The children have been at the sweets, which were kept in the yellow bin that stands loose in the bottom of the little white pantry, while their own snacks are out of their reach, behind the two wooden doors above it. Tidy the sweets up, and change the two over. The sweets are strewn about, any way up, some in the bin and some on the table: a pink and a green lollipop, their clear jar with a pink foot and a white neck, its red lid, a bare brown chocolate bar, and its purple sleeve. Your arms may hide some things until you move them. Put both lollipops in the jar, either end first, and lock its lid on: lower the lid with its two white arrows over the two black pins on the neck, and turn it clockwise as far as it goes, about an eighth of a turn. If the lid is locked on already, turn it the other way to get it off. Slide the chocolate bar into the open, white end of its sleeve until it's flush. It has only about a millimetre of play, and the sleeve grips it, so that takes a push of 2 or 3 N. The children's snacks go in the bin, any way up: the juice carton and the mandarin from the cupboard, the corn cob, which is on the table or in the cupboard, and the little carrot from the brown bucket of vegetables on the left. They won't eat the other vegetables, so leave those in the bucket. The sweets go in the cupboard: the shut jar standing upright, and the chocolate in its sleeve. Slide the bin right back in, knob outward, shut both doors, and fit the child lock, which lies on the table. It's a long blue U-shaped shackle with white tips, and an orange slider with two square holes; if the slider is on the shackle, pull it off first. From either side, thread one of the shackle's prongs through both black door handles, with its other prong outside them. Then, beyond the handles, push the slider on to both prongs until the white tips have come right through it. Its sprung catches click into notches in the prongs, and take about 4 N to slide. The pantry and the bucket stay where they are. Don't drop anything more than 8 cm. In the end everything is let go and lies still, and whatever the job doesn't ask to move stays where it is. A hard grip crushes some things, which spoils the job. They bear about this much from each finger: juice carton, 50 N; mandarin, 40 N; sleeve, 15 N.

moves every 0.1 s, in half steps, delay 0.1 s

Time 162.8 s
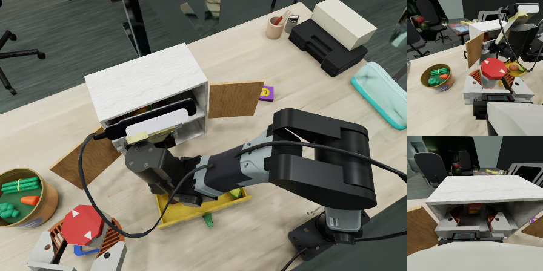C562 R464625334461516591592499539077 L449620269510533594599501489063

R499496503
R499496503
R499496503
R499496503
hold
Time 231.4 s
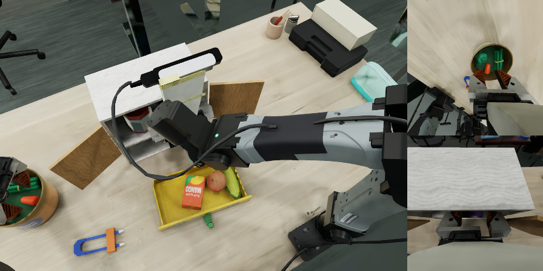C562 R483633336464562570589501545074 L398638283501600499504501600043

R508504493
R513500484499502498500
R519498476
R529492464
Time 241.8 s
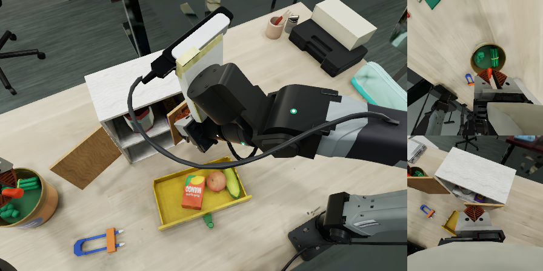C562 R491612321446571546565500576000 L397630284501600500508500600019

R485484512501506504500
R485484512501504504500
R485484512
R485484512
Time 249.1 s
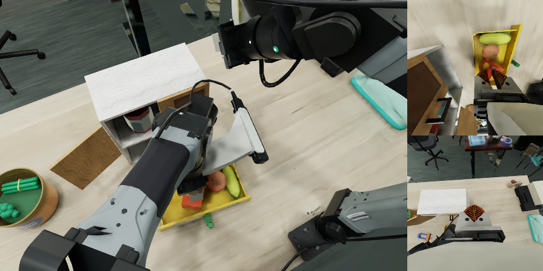C562 R513582344469569565591501542000 L490648293499600499518499402019

L433492486506536500500
L450502493506526500500
L460508495504518501500
L475506496502510499500
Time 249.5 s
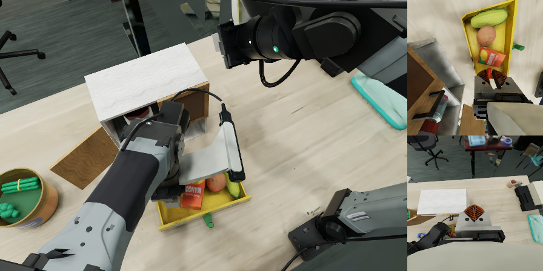C562 R513582344469569565591501542000 L483650291499600500507500400019

L483502495502504499500
L489496500
L492492501
L493488505
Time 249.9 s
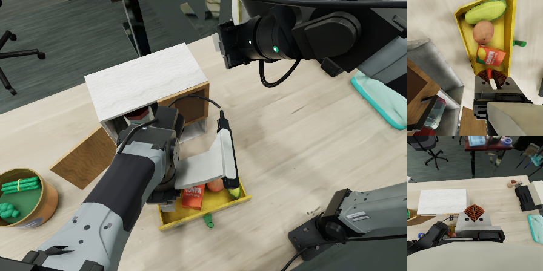C562 R513582344469569565591501542000 L482652290499600499504499400019

L493488505
L495490504
L497494503
hold
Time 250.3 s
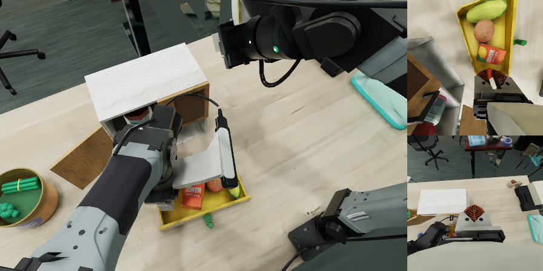C562 R513582344469569565591501542000 L481650290499600501505501400019

hold
hold
L501506502
L500510506502498499500
L499520504
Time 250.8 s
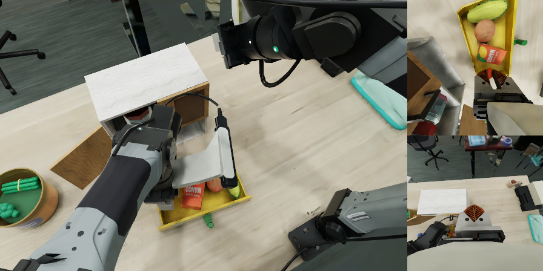C562 R513582344469569565591501542000 L481651291500600502505502400019

L500528500
L500532494
L499532492
L498526490492500503500
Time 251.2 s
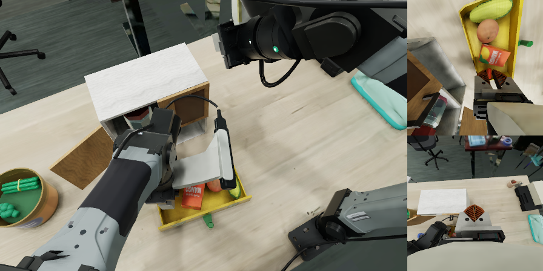C562 R513582344469569565591501542000 L481654291500600504505504400019

L500522489492500501500
L499520492492500503500
L499520492492500503500
L500518494492500503526
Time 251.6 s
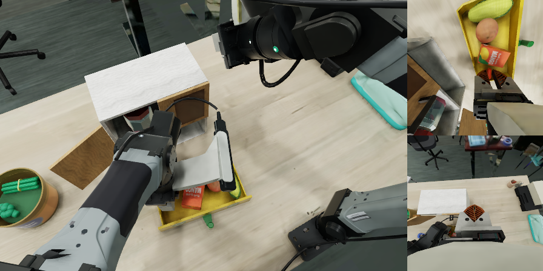C562 R513582344469569565591501542000 L481654291500600504505504400025

L500518494492500503526
L500518494492500503513
L500516494494500502500
L501510496
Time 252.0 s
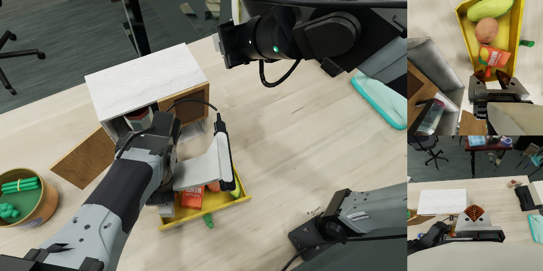C562 R513582344469569565591501542000 L481656290499600501505501400044

L499504498
L499504498
hold
hold
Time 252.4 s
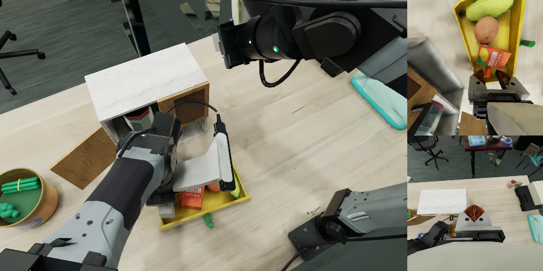C562 R513582344469569565591501542000 L481656290499600501505501400044

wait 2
L496494495498498501500
L497488491496498501500
L498470490
L502452495497500499500
L500422511510494488500
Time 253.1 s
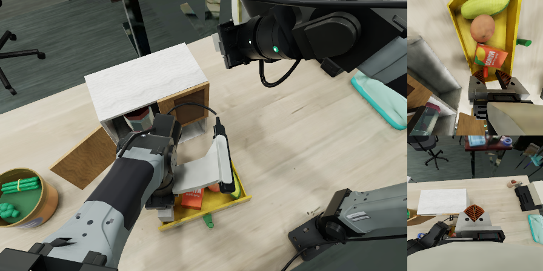C562 R513582344469569565591501542000 L480656286498600494506494400044

L500396530524488478500
L489362528538476465495
L482338526547468455495
L473322520548462451494
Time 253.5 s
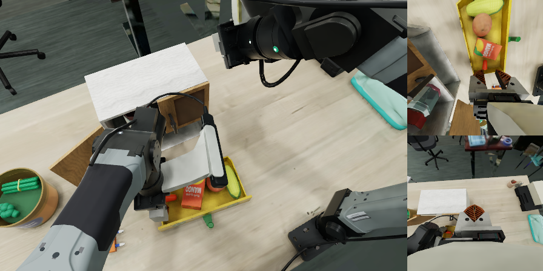C562 R513582344469569565591501542000 L475638287512599509521506402039

L473316518543460448494
L468316529539460450494
L465316538540462451494
L453322551542462453494
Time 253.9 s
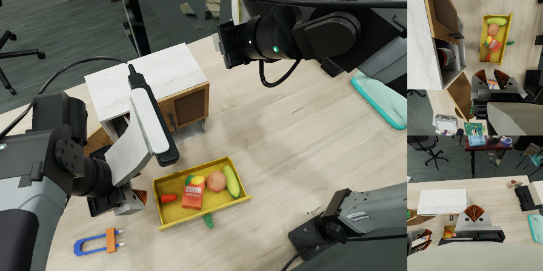C562 R513582344469569565591501542000 L464613290527592529547513413030

L441326560542462453494
L419362570539464454494
L403398578536468453494
L398456571527474456494
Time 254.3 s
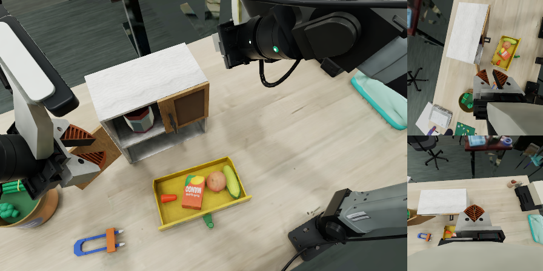C562 R513582344469569565591501542000 L448595300534580550567517428022

L402494565524480459494
L427528550516490469494
L445544537512496474494
L477538508508500480495
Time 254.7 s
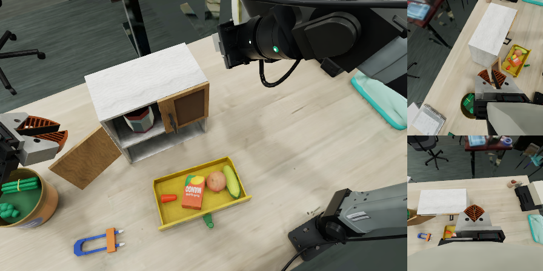C562 R513582344469569565591501542000 L430605308541571557578505438011

L500534483507502485495
L522514462507502489495
L535494451509502495495
L544466450513498500500
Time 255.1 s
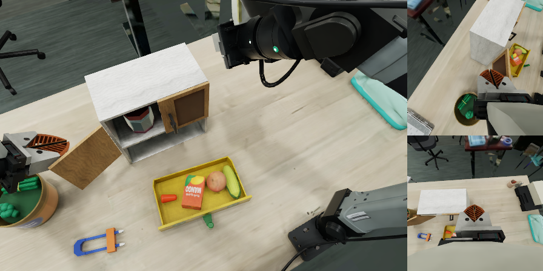C562 R513582344469569565591501542000 L431615302547571553579494439000

L548450457517494505500
L553452466516486503500
L557462471512478498500
L564468477507468495500
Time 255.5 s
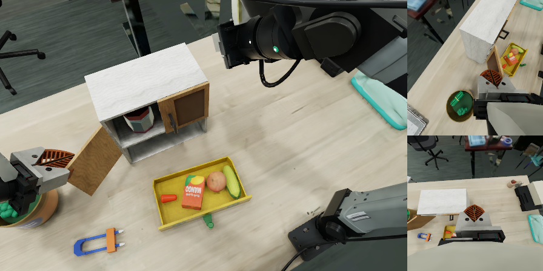C562 R513582344469569565591501542000 L438611296540569560582502443000

L572470482504462492500
L575474490499458492500
L570480494498454488500
L565486504496450489500
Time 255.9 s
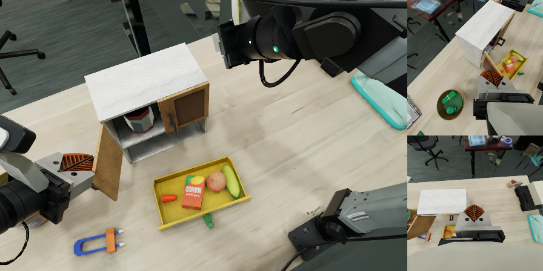C562 R513582344469569565591501542000 L450608295529567569590506456000

L558490509496446489500
L552492519496446489500
L541492525498444490500
L532494535499446492500
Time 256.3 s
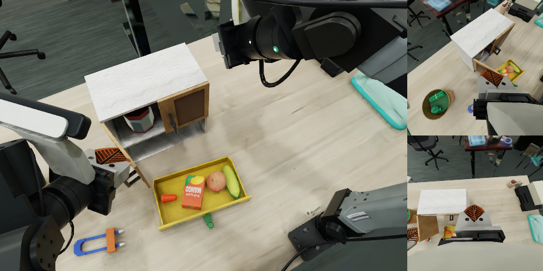C562 R513582344469569565591501542000 L463608300518566573596503473000

L524494538500448494500
L515492541501452496500
L508496546499456498500
L499486549502462499500
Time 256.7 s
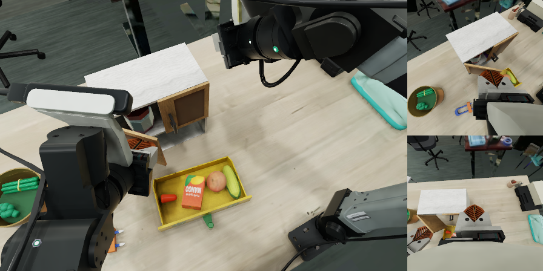C562 R513582344469569565591501542000 L471612305507569572600500490000

L496466553509466501500
L493452551513472500500
L494450547513478502500
L495452538513484502500
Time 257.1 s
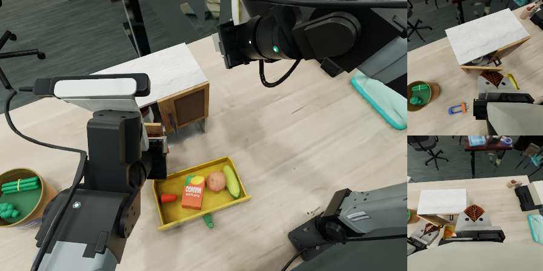C562 R513582344469569565591501542000 L472614311498571570600500502000

L496454531511490502500
L497454522511494500500
L498454518513496500500
L497454514513496500500
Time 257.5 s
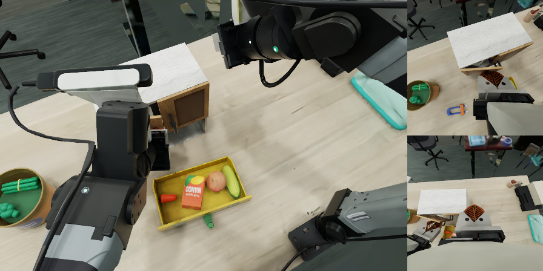C562 R513582344469569565591501542000 L472614314496571570600500505000

L497456514511496502500
L497454514511496502500
L497456514511496502500
L498464511509498501500
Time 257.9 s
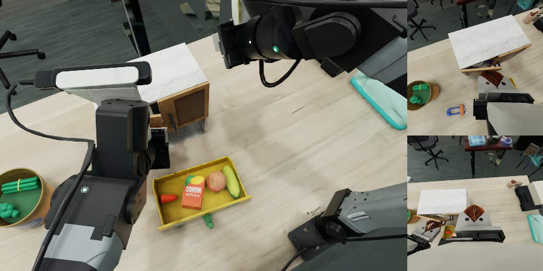C562 R513582344469569565591501542000 L472610315495569572600501506000

L499478504
L500488500
L500492500
L499496498
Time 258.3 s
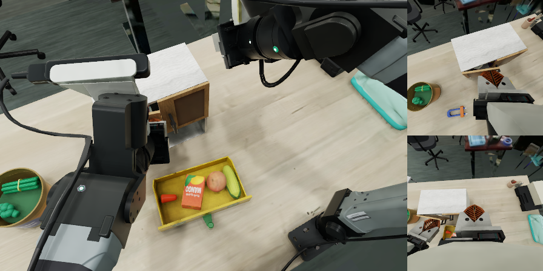C562 R513582344469569565591501542000 L471609315495568573600501507000

L499496498
hold
hold
hold
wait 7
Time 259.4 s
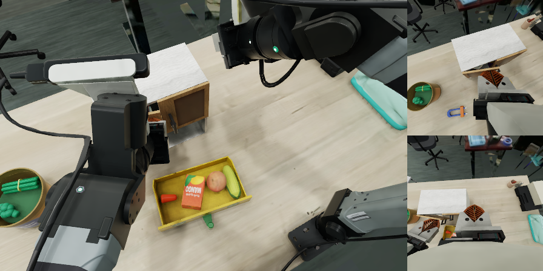C562 R513582344469569565591501542000 L471608315495567574600501507000

hold
L501500502500498500500
L499500504
L495498510502494499500
L495500515500490500500
L494504517500490500500
L495508521498490501500
L495518521496492501500
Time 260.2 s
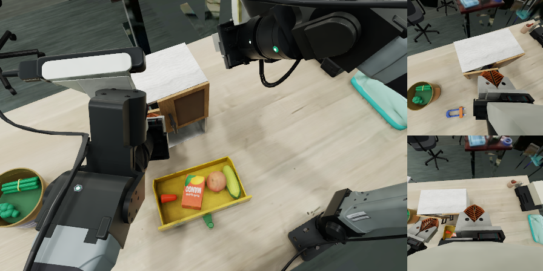C562 R513582344469569565591501542000 L471605317493566575599499510000

L495520521494494502500
L496518518495496504500
L498518518497496503500
L497518514
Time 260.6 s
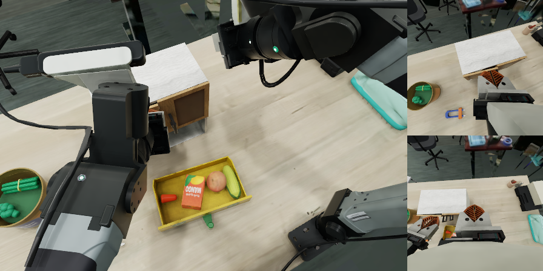C562 R513582344469569565591501542000 L470606319491566575599500512000

L498518511
L498516511
L500516511
L499516503494498502500
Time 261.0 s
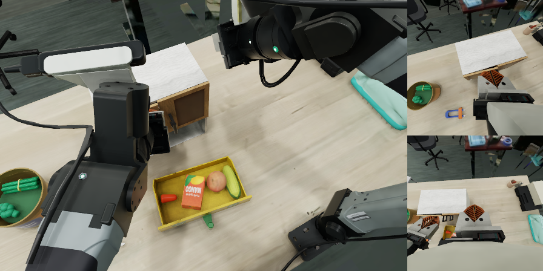C562 R513582344469569565591501542000 L470607319490567574599500513000

L500516489494496502500
L502504465
L505500443496494501500
L513504414501492502507
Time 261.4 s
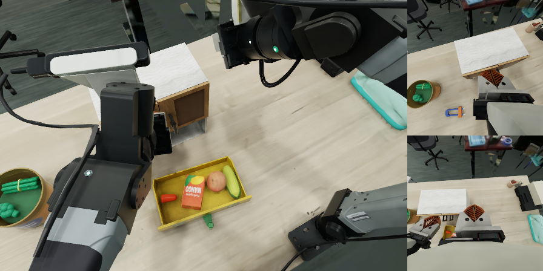C562 R513582344469569565591501542000 L471607317489568573599501514000

L520518397503492503507
L533556381502492506511
L540580377502492506507
L546598375503496503511
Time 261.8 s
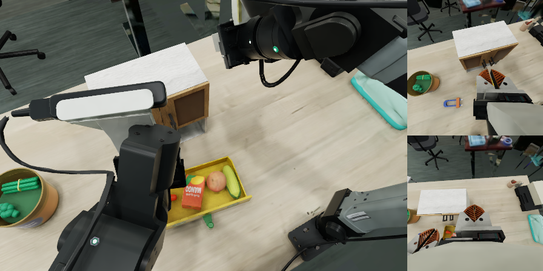C562 R513582344469569565591501542000 L481610299490564576599501511011

L543600380507498502509
L542600387508502499513
L542600393510506498509
L540598400513512495511
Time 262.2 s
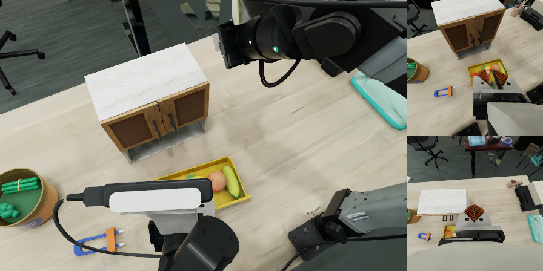C562 R513582344469569565591501542000 L494624278499562578600501500028

L540594407514518493507
L536586429512520491508
L533582450508522493505
L513576483505514502500
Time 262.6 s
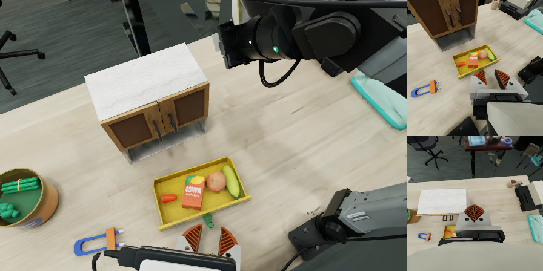C562 R513582344469569565591501542000 L507636265519556581598492482039

L498578505502510512500
L472576512497504522500
L451580507492500531500
L459562498493502526500
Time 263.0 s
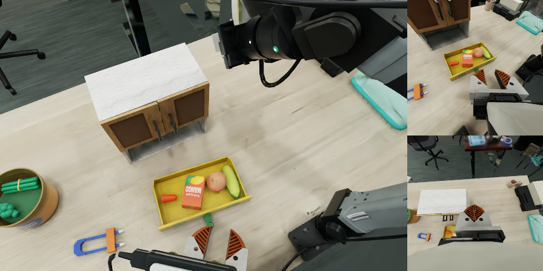C562 R513582344469569565591501542000 L507644267519554582598494481039

L472546493494502519500
L478534491494504513500
L478532491495502510500
L478530493495502510500
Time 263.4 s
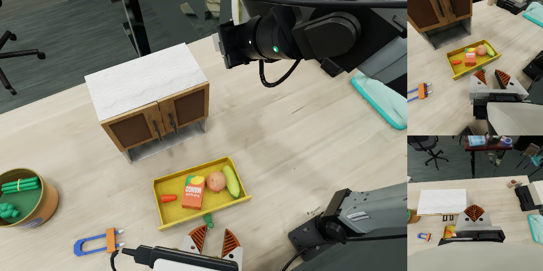C562 R513582344469569565591501542000 L507645267518556581598497481039

L478530491495502510500
L483522494496502508500
L492512495
L495506498
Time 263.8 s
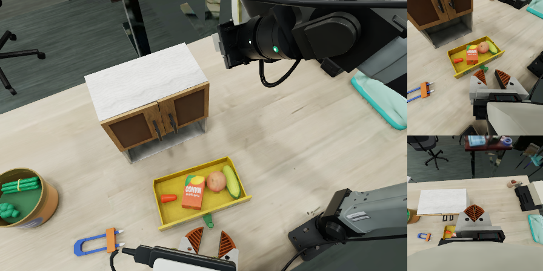C562 R513582344469569565591501542000 L504649266516558580598500480039

L497504499
hold
hold
hold
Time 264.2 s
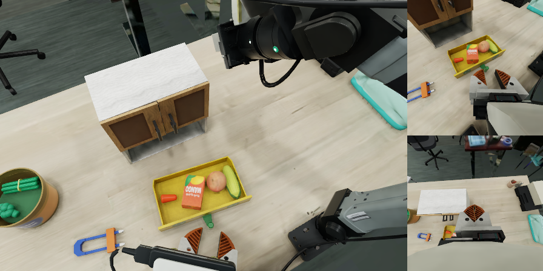C562 R513582344469569565591501542000 L504649266517558580598500480039

hold
L510498509503502497500
L519496518505504492500
L517506528503502497500
L507522531
L498532524496502508500
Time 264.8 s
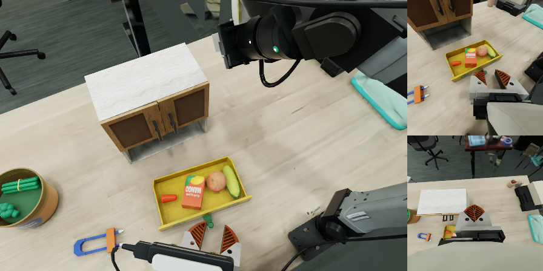C562 R513582344469569565591501542000 L506649272518554582598496481039

L495534515495502510500
L491530505493502511500
L492524503495502508500
L496512501
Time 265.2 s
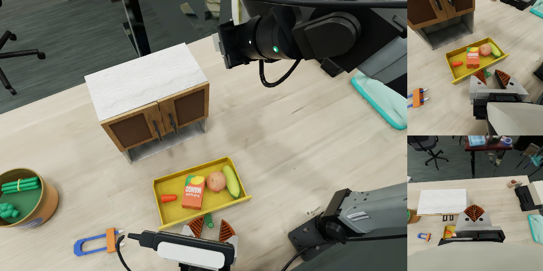C562 R513582344469569565591501542000 L505653273515557581598500482039

L500508500
L502504499499502503462
L504502501498500501462
L503502501500500500487
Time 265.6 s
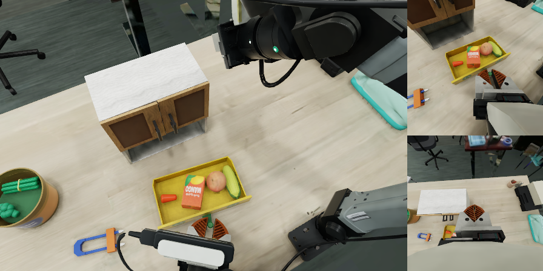C562 R513582344469569565591501542000 L505654273515557580598500481014

L503502501500500500488
L502502499498500501488
hold
L502500499499502503490
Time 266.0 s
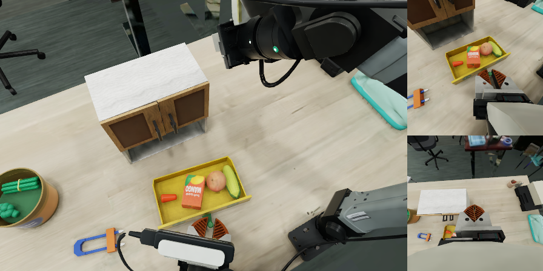C562 R513582344469569565591501542000 L504654274515558580598500481014

L500494506
L498488513
L492486524500500500490
L491482533502496499490
L485484540504494499490
L483482542504492499490
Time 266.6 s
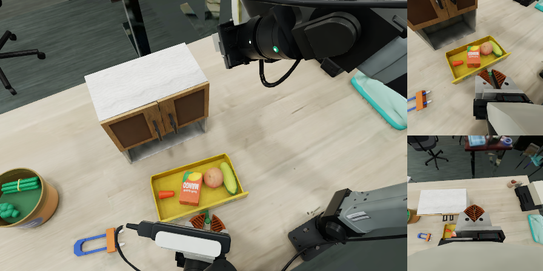C562 R513582344469569565591501542000 L502654277514559580598501483014

L482482545504492499490
L482482545506492498490
L483482547506492498490
L484482544506492500490
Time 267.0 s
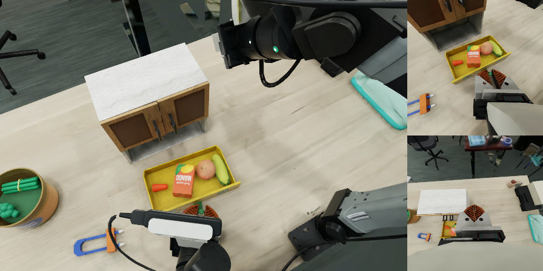C562 R513582344469569565591501542000 L498654283509559580599500488014

L486482543506494500490
L487482541506494500490
L490482536504496501490
L491482533
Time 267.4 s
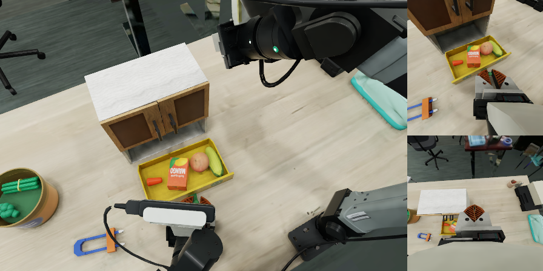C562 R513582344469569565591501542000 L495654287507559580600500491014

L493484528504496501490
L494484524504496501490
L496484518506496500490
L497484516506498500490
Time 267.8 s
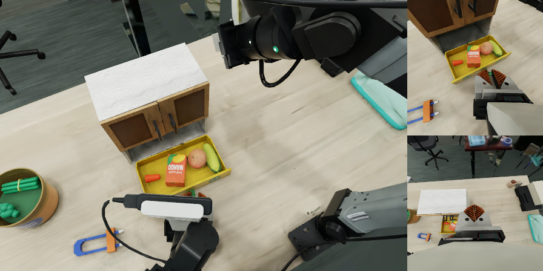C562 R513582344469569565591501542000 L494654289507560580600500491014

L497484516506498500490
L497484514506498500490
L497484514504496501490
L498484513506496500490
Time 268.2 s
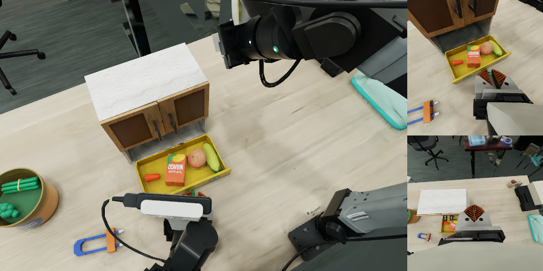C562 R513582344469569565591501542000 L494654289507560580600501491014

L498484513506496500490
L498484513504496501490
L498484511
L500484511
L499486509
L499486509
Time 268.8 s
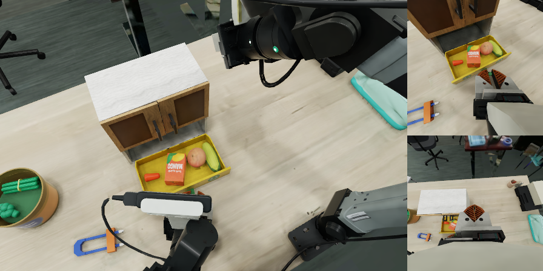C562 R513582344469569565591501542000 L494654290506560580600501491014

L499486509
L499488509
L500488506
L502488506
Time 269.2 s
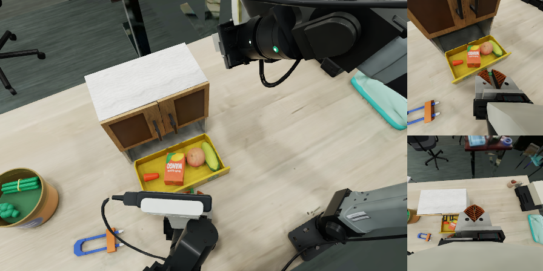C562 R513582344469569565591501542000 L493653290505560580600502493014

L504490505
L504490505
L506492504
L506492504
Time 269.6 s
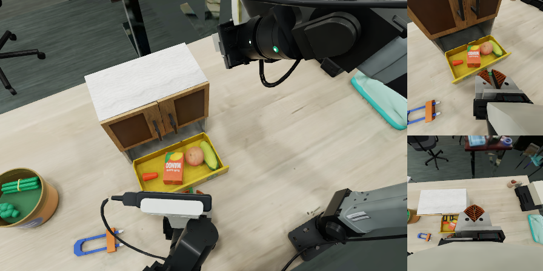C562 R513582344469569565591501542000 L493653290505559580600502493014

L505494502
L504494501
L503496501
L503496501
L503496501
L503496501
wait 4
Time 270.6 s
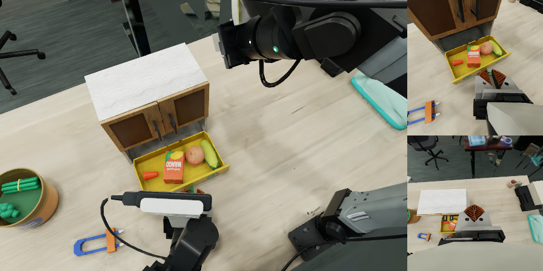C562 R513582344469569565591501542000 L494652291505559581600501493014

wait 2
L503500501502502499490
L501500504
L500502506
L494510506496504501490
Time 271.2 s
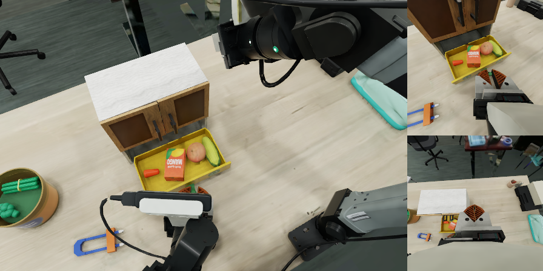C562 R513582344469569565591501542000 L494651292506556582600500493014

L492510514496504501490
L492510518496504501490
L495516517492506503490
L495520515492506503490
